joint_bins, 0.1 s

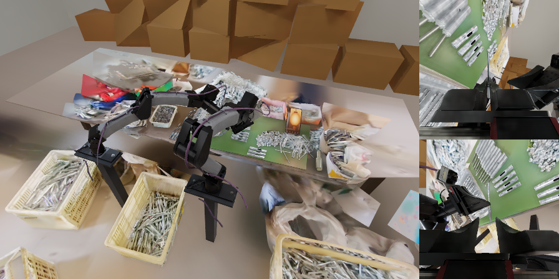R joints -17 60 46 -36 -22 32, 273 -310 149, 68 18 -71, -43 -69 -58, 42. L joints -50 158 144 -22 39 -56, 322 -278 86, -8 -89 -46, -20 -44 88, 3. Camera -500 -481 839, 66 25 -71, 35 -94 0

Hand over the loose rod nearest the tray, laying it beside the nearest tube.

128 128 128 127 128 128 125 128 127 125 130 128 128 0
